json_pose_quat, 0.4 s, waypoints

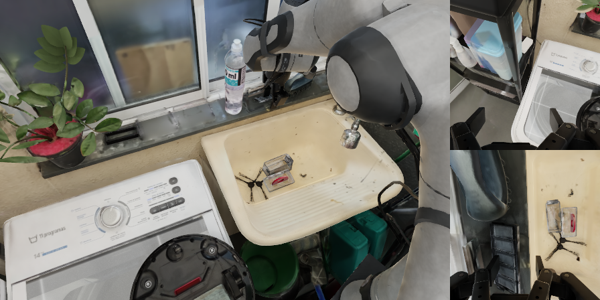R 594 -600 316, 11 -2 -99, -92 38 -10, 55. L 355 379 613, 52 -1 -86, -1 -100 1, 88. Camera 148 0 994, 46 -40 -79, -66 -75 0
{"right": {"position": [0.594, -0.600, 0.316], "rotation": [0.039, -0.556, 0.830, -0.036], "gripper": 0.055}, "left": {"position": [0.355, 0.379, 0.613], "rotation": [0.005, 0.963, -0.005, 0.269], "gripper": 0.088}}

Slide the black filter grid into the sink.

{"right": {"position": [0.596, -0.607, 0.299], "rotation": [0.025, -0.558, 0.829, -0.036], "gripper": 0.000}}
